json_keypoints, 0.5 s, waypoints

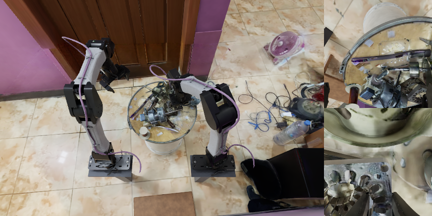R 310 -97 58, 12 0 -99, 28 -96 3, 19. L 349 204 186, -5 -19 -98, 72 -69 9, 89. Camera -181 -27 968, 45 2 -89, 0 -100 -2
{"right": {"points": [295.3, -97.0, 177.1, 304.2, -78.2, 57.3, 315.1, -115.4, 58.5]}, "left": {"points": [355.7, 225.9, 303.4, 388.5, 166.1, 190.5, 309.8, 241.2, 180.7]}}

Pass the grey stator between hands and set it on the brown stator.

{"right": {"points": [291.7, -91.2, 158.5, 302.8, -78.3, 39.3, 308.1, -97.6, 39.3]}, "left": {"points": [362.1, 232.2, 289.0, 392.6, 179.6, 171.9, 312.8, 254.6, 168.7]}}
